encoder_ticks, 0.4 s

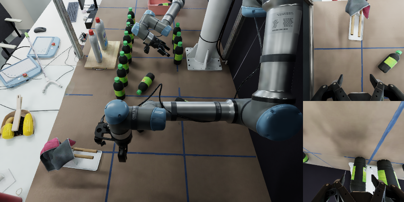R joints 29 -32 67 -115 161 43, 271 54 100, -81 13 -58, -6 -99 -15, 88. L joints -91 -91 -88 -93 -135 1, 505 852 214, 2 2 -100, -2 -100 -2, 88. Camera 381 1143 993, 2 -58 -81, -100 -2 0
2377,1689,2806,741,3882,2536,88,1009,1015,1044,995,510,2056,88

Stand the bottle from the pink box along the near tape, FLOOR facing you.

2394,1656,2837,801,3920,2596,88,1009,1015,1044,995,510,2056,88
